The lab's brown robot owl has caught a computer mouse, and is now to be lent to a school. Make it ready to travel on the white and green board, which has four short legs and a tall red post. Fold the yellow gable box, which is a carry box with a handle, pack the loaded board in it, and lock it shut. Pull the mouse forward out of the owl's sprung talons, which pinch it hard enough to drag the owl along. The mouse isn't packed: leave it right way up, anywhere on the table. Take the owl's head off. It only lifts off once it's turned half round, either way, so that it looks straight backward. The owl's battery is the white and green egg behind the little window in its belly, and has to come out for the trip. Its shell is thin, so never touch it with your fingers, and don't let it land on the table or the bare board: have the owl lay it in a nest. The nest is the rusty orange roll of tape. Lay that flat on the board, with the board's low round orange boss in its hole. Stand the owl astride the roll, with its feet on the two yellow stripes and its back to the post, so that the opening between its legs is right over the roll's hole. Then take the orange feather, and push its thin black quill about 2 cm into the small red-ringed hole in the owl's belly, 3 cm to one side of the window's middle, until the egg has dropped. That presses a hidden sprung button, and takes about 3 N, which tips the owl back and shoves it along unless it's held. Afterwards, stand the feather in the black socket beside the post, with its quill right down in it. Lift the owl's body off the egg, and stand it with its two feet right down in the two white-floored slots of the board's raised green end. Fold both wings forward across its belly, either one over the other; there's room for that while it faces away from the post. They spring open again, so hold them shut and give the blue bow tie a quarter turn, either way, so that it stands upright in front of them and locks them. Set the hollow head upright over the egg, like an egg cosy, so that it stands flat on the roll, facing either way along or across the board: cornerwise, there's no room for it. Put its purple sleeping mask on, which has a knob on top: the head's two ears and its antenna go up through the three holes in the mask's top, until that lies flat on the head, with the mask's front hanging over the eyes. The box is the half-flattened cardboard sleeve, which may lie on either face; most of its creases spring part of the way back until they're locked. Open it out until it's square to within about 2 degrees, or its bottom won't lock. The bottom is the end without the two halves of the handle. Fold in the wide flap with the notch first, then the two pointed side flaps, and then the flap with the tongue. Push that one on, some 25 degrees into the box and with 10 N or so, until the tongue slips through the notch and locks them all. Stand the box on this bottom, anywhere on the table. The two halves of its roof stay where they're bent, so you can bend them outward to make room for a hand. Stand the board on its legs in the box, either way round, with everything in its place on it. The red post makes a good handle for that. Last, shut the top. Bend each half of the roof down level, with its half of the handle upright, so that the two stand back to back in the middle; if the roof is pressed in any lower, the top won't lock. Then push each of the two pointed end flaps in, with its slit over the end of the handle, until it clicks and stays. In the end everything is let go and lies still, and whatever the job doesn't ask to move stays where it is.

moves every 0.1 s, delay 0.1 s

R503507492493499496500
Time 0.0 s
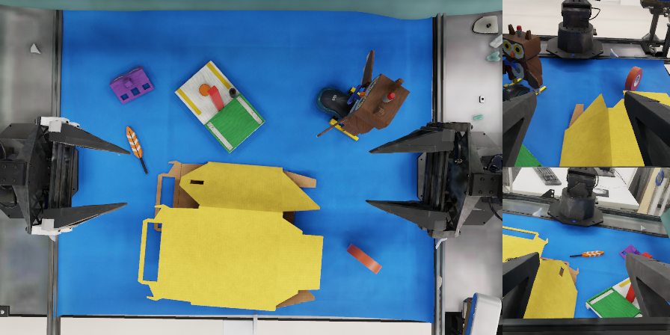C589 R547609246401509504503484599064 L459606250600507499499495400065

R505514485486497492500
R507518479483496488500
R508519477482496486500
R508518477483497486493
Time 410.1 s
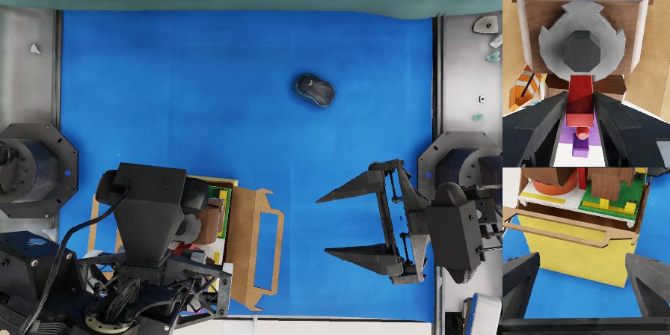C589 R532610230411543486485501599064 L477604225497600500599503489018

L498514503
L498514503
L498520503
L498525503
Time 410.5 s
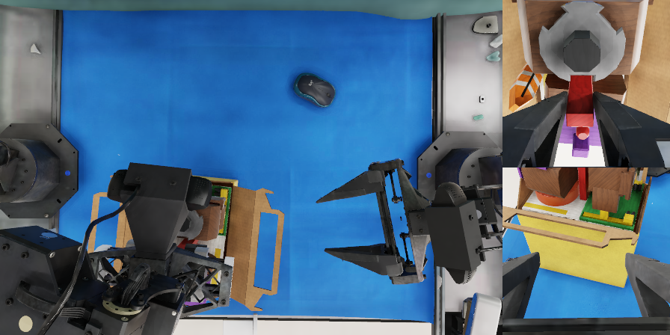C589 R532610230411543486485501599064 L477610225497600500599503489018

L499529503
L499530502
L499530503
L498530503
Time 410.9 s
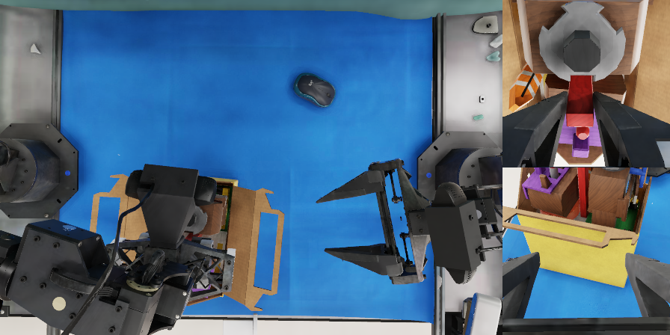C589 R532610230411543486485501599064 L477620225496600500599504489018

L498530503
L498531503
L499530503
L499529502
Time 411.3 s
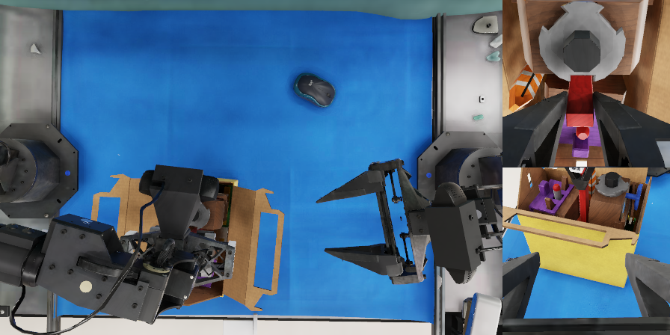C589 R532610230411543486485501599064 L476631225497600500599503489018

L499521503
L499518503
L499518503
L499519503
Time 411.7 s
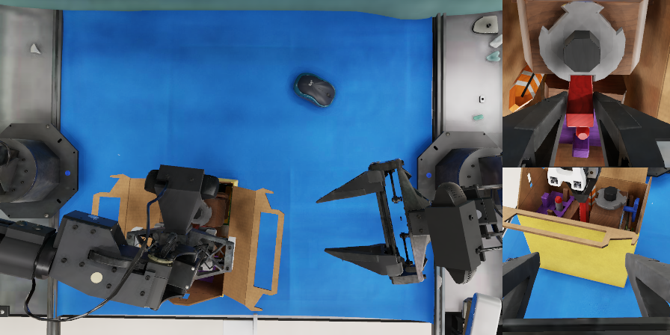C589 R532610230411543486485501599064 L476637225499600500599501489018

L499519503
L499518503
L500516503
L499515503
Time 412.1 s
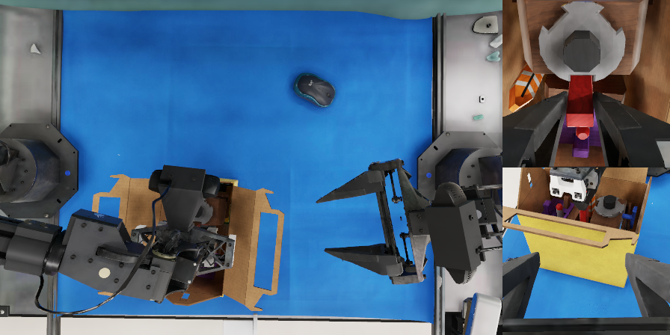C589 R532610230411543486485501599064 L476642225499600500599501489018

L499513503
L499514503
L499514503
L498511503
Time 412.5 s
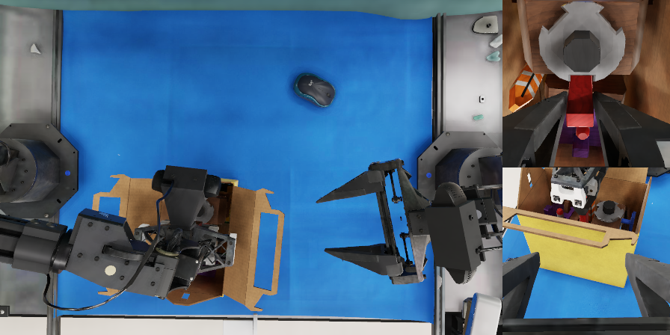C589 R532610230411543486485501599064 L477644225499600500599501489018

L498509503
L498508503
L498508502
L498508503
L498508503
L498508503
L498508503
L498508503
L498507503
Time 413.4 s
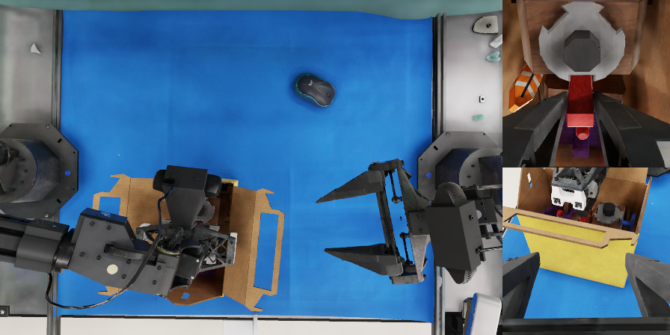C589 R532610230411543486485501599064 L477645225499600499599501489018

L498507502
L497506502
L497506502
L497506502
L498506503
L497507502501500501514
L497506502501500501513
L498506502501500501511
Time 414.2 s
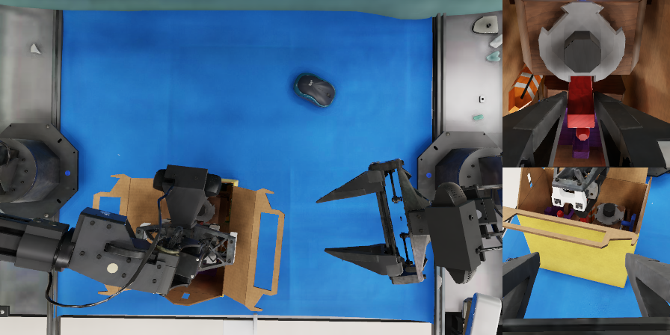C589 R532610230411543486485501599064 L477646225499600500599501489024

L499503501
L499503501
L500502501
hold
L499487501
L499472501
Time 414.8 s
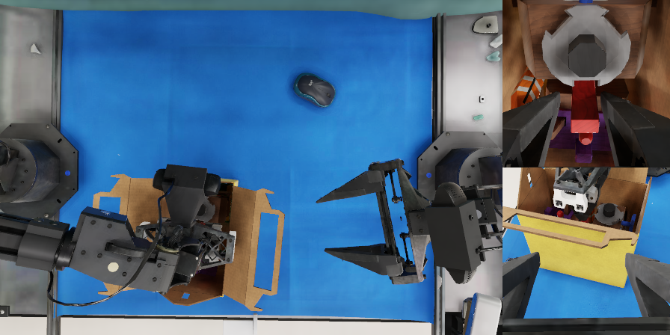C589 R532610230411543486485501599064 L476646225499600500599501489029

L501458500
L503451500
L502449500
L501450500
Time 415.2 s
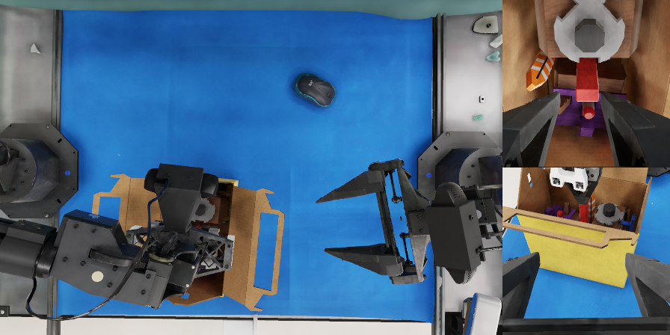C589 R532610230411543486485501599064 L476635226497600501599503489029

L501465500
L501480500
L502490500
L502493500
